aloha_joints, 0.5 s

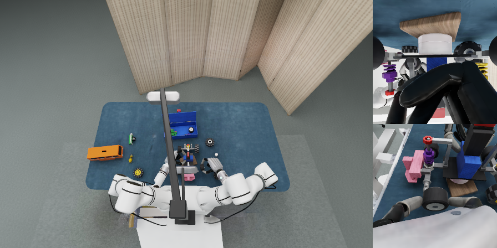R joints 20 -96 -15 -106 -70 79 -23, 220 -122 70, -3 76 -65, 100 6 2, 42, tips -3 89 131, -16 126 153, -14 79 81, -30 80 71, -46 83 61. L joints -22 -116 -1 -86 72 66 8, 283 3 79, 2 -95 -31, 100 2 0, 30, tips 0 91 123, 20 121 148, 18 80 81, 34 81 71, 54 79 71. Camera -100 -13 1288, 48 0 -88, -2 -100 -1
[-0.376, -2.022, -0.025, -1.509, 1.260, 1.158, 0.139, 0.31, 0.000, 0.091, 0.123, 0.020, 0.121, 0.148, 0.018, 0.080, 0.081, 0.034, 0.081, 0.071, 0.054, 0.079, 0.071, 0.354, -1.668, -0.263, -1.842, -1.225, 1.387, -0.400, 0.43, -0.003, 0.089, 0.131, -0.016, 0.126, 0.153, -0.014, 0.079, 0.081, -0.030, 0.080, 0.071, -0.046, 0.083, 0.061]

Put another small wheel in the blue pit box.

[-0.376, -2.022, -0.025, -1.509, 1.260, 1.158, 0.139, 0.00, 0.000, 0.091, 0.123, 0.020, 0.121, 0.148, 0.018, 0.080, 0.081, 0.033, 0.081, 0.071, 0.054, 0.079, 0.071, 0.725, -1.422, -0.072, -2.152, -0.851, 1.311, -0.782, 0.00, -0.003, 0.089, 0.131, -0.016, 0.126, 0.153, -0.014, 0.079, 0.081, -0.030, 0.080, 0.071, -0.046, 0.083, 0.061]
